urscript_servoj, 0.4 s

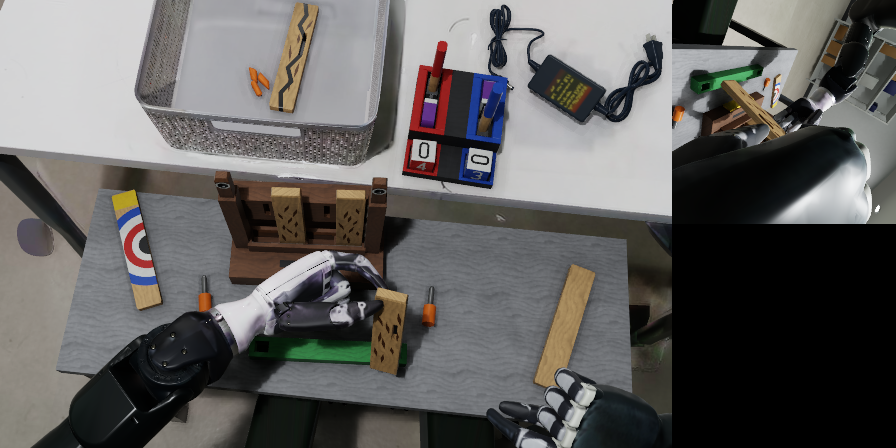R joints -16 -56 39 -22 -74 -25 -49, 252 -100 140, 13 88 -46, -35 47 81, 27, tips -29 86 167, -31 136 176, -32 98 117, -51 101 113, -69 103 108. L joints -19 27 -32 -18 -42 25 -3, 357 16 130, -17 -98 8, 95 -19 -26, 11, tips -12 103 167, -14 136 176, 0 104 118, 20 108 119, 38 109 119. Camera 150 50 875, 36 3 -93, 8 -100 0
servoj([-0.2811, -0.9808, 0.6889, -0.3916, -1.2891, -0.4357, -0.8617]) # right
rq_move(183) # right
set_thumb([-0.029, 0.086, 0.167]) # right
set_index([-0.031, 0.136, 0.176]) # right
set_middle([-0.032, 0.098, 0.117]) # right
set_ring([-0.051, 0.101, 0.113]) # right
set_little([-0.069, 0.103, 0.108]) # right
servoj([-0.3396, 0.4740, -0.5557, -0.3067, -0.7412, 0.4403, -0.0553]) # left
rq_move(226) # left
set_thumb([-0.012, 0.103, 0.167]) # left
set_index([-0.014, 0.136, 0.176]) # left
set_middle([0.000, 0.104, 0.118]) # left
set_ring([0.020, 0.108, 0.119]) # left
set_little([0.038, 0.109, 0.119]) # left

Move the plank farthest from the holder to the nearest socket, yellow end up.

servoj([-0.4524, -0.9459, 0.7408, -0.4085, -1.3615, -0.4061, -0.8642]) # right
rq_move(163) # right
servoj([-0.6079, 0.6180, -0.8595, -0.2293, -1.2102, 0.4525, 0.0368]) # left
rq_move(255) # left
set_thumb([-0.012, 0.103, 0.166]) # left
